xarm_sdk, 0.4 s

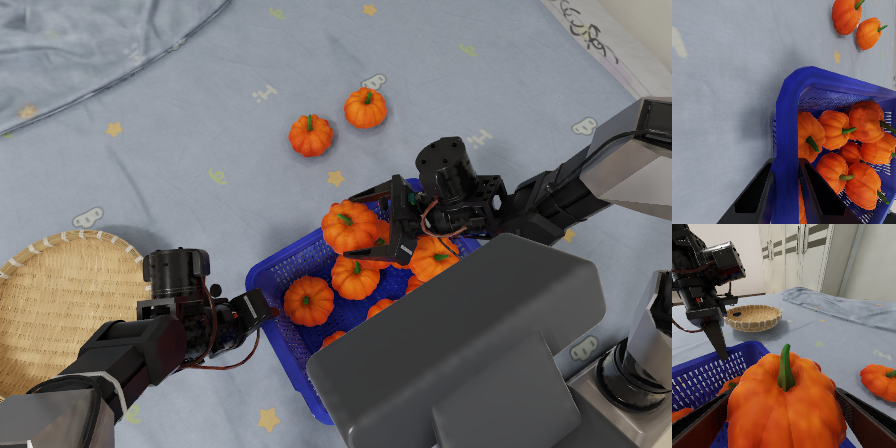R 354 -100 156, 51 65 -56, 79 -62 0, 77. L 324 72 90, -3 -54 -84, -3 -84 54, 17. Camera 176 46 747, 31 -20 -93, -54 -84 0
right.set_servo_cartesian([353.7, -100.3, 156.1, 179.6, -56.0, 52.2])
right.set_gripper_position(698)
left.set_servo_cartesian([323.6, 72.3, 90.0, 147.0, 0.4, -2.5])
left.set_gripper_position(153)

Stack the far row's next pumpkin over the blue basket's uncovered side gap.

right.set_servo_cartesian([310.9, -47.2, 163.7, 179.7, -56.2, 55.4])
right.set_gripper_position(331)
left.set_servo_cartesian([323.7, 72.3, 90.0, 147.0, 0.3, -2.4])
left.set_gripper_position(0)
